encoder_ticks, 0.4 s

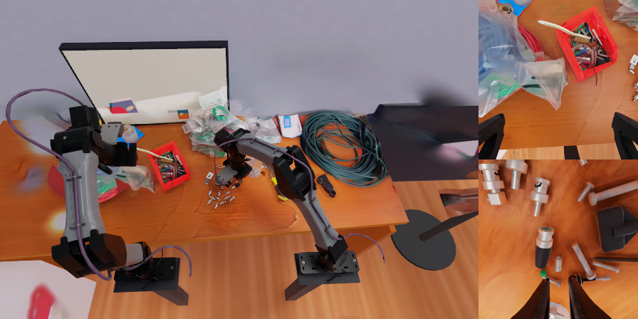R joints 41 137 114 -68 0 -93, 346 -11 34, -2 -2 -100, 72 69 -2, 15. L joints 14 75 89 -79 6 12, 272 359 297, 44 0 -90, 0 -100 0, 90. Camera -199 16 977, 56 -3 -83, -4 -100 1
2514,3611,3344,1276,2050,994,15,2205,2896,3066,1145,2117,2187,90

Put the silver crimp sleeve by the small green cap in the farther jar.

2514,3618,3327,1305,2052,982,16,2205,2896,3066,1145,2117,2187,90
